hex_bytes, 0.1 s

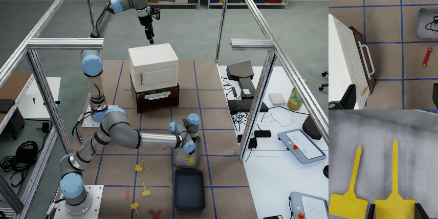R 175 1455 1165, 0 100 1, -12 -1 99, 47. L -71 798 1494, 26 97 0, -1 0 -100, 87. Camera 1490, 0 68 74, 100 0 0

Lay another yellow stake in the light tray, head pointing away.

7EA801819801800858ED3800800800800800800000
